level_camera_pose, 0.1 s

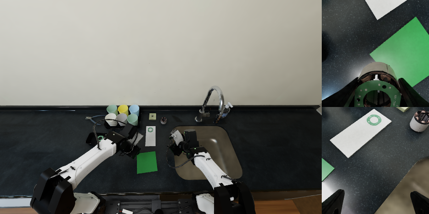R 90 747 357, -50 70 51, 69 -3 72, 74. L -138 739 302, 19 96 20, 81 -4 -59, 46. Camera 849, 2 75 66, 100 -2 0
R523687339450570551569497572074 L466685325519596520581496441046

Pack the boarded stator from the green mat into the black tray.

R520684347449568553569495573074 L459681329524595522571498430025
